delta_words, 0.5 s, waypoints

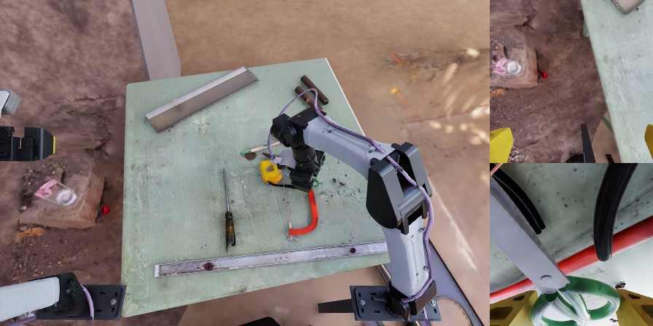R 196 730 354, 30 95 -9, 47 -7 88, 52. L -458 469 306, -1 88 48, 100 1 -1, 94. Camera 782, 0 87 49, 100 0 0

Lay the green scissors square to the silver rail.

R right 32 up 10 near 86 tipnear 3 cw 40 tipleft 2 close 40 L right 0
